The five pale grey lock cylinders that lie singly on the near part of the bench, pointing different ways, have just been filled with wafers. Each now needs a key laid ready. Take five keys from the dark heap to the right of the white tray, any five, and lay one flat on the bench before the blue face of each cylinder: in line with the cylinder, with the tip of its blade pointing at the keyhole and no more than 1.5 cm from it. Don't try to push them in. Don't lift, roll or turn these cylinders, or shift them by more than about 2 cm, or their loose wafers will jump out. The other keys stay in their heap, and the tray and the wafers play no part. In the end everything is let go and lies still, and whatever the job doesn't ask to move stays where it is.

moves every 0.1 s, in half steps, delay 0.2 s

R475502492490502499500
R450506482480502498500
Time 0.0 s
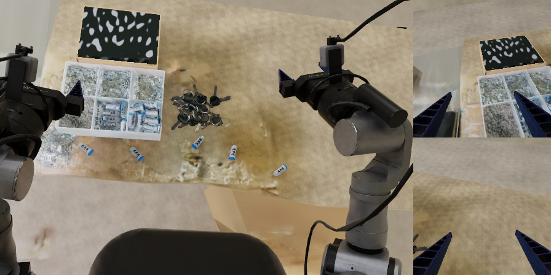C573 R586687343482559579597498524104e599664229 L448684324513555582599501484104e434683217

R412504478470502497500
R395510469461506495500
R383508470459504494493
R387512470459504494493
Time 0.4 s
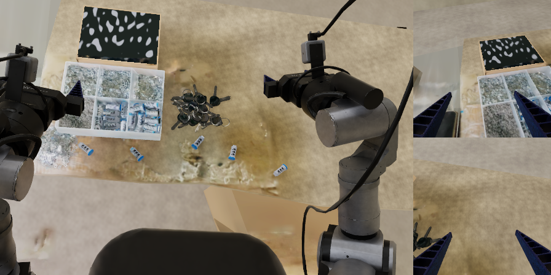C573 R571690337487576564598501519104e593661239 L448684324513555582599501484104e434683217

R389516470459504494492
R393520467457506492495e433448582
R403522470461506491493e438444572
R417524473465506491495
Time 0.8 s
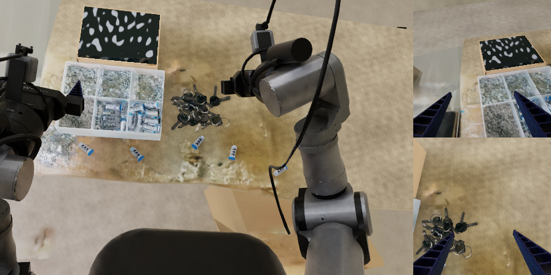C573 R551693331492591541599502514095e582656255 L448684324513555582599501484104e434683217

R440524479473506494494
R459520486484504495500
R483512491492502497500e491478515
R494502497e505484508
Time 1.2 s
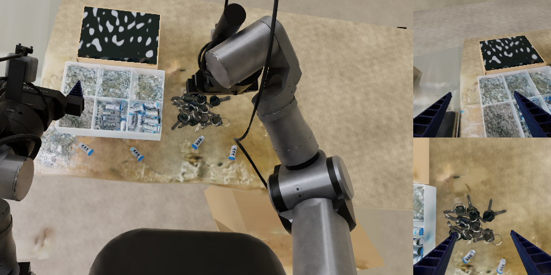C573 R535698326498598520600500510087e569648266 L448684324513555582599501484104e434683217

R507498505
hold
hold
hold
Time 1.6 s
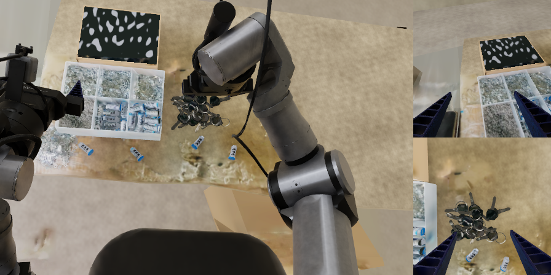C573 R534699325499598517600499509087e569646267 L448684324513555582599501484104e434683217

hold
R509516511506508499460 L480496498
R518532524512516499460 L457492494
R527558532518526500460 L425486489e422480485
R534572539524532502460e534530473 L411482488e408474480
